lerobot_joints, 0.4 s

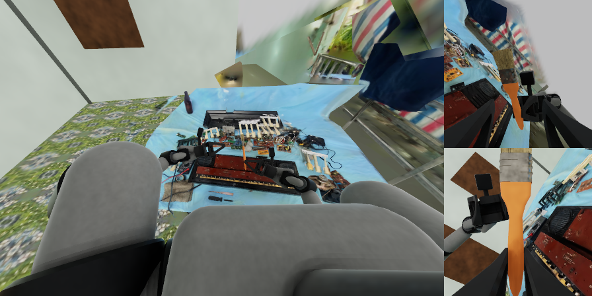R joints 31 24 9 -128 52 47 -46, 432 -67 173, 49 87 2, 52 -27 -81, 16. L joints -11 48 -28 -99 72 20 -59, 489 51 231, 18 -98 13, -70 -4 71, 51. Torso joints 600. Base. Camera 62 59 662, 69 -1 -72, -1 -100 0
{"right_j1.pos": 30.7, "right_j2.pos": 23.5, "right_j3.pos": 9.3, "right_j4.pos": -128.1, "right_j5.pos": 52.3, "right_j6.pos": 47.5, "right_j7.pos": -45.8, "right_grip.pos": 18, "left_j1.pos": -10.7, "left_j2.pos": 47.6, "left_j3.pos": -28.3, "left_j4.pos": -99.4, "left_j5.pos": 71.5, "left_j6.pos": 20.3, "left_j7.pos": -59.0, "left_grip.pos": 57, "t1.pos": 600.0, "forward.pos": 0.0, "left.pos": 0.0, "turn_left.pos": 0.0}

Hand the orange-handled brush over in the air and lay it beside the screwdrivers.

{"right_j1.pos": 28.2, "right_j2.pos": 20.6, "right_j3.pos": 2.9, "right_j4.pos": -122.9, "right_j5.pos": 50.1, "right_j6.pos": 42.2, "right_j7.pos": -51.6, "right_grip.pos": 0, "left_j1.pos": -9.2, "left_j2.pos": 45.9, "left_j3.pos": -26.6, "left_j4.pos": -98.8, "left_j5.pos": 78.7, "left_j6.pos": 21.2, "left_j7.pos": -57.5, "left_grip.pos": 58, "t1.pos": 600.0, "forward.pos": 0.0, "left.pos": 0.0, "turn_left.pos": 0.0}
